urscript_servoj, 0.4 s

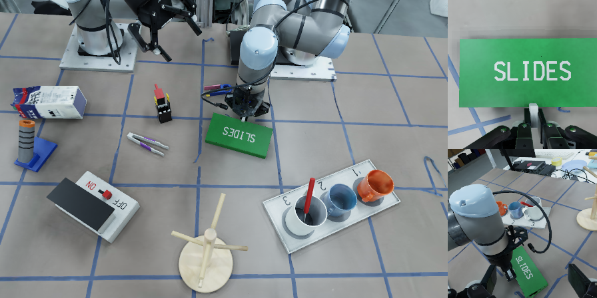R joints 95 -116 137 -150 -52 -18, 363 -39 328, 43 66 -62, 67 -69 -27, 88. L joints -107 -97 -126 -55 90 0, 342 131 64, -15 5 -99, -29 -96 0, 11. Camera 881 -1 772, -51 8 -86, 2 100 8
servoj([1.6663, -2.0267, 2.3884, -2.6217, -0.9045, -0.3077]) # right
rq_move(0) # right
servoj([-1.8627, -1.6972, -2.1948, -0.9616, 1.5783, 0.0028]) # left
rq_move(224) # left

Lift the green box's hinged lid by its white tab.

servoj([-1.8611, -1.8387, -1.9197, -1.3702, 1.5774, 0.0041]) # left
rq_move(255) # left
